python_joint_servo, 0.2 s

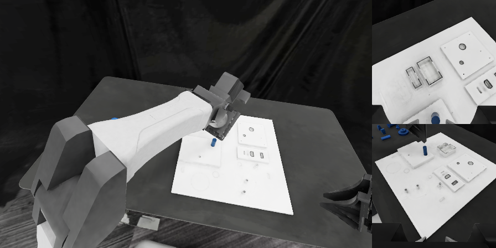R joints -38 94 67 -65 -54 -91, 287 -334 116, 48 64 -59, 79 -61 -2, 30. L joints -32 127 109 -35 0 -1, 460 -36 94, 51 -32 -80, -51 -86 1, 40. Camera 128 34 548, 61 6 -79, 17 -98 5
right.servo_j([-0.667, 1.640, 1.170, -1.132, -0.938, -1.581])
right.gripper.move(0.030)
left.servo_j([-0.555, 2.209, 1.899, -0.613, -0.001, -0.026])
left.gripper.move(0.040)

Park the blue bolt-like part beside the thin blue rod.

left.servo_j([-0.569, 2.217, 1.934, -0.701, -0.009, -0.005])
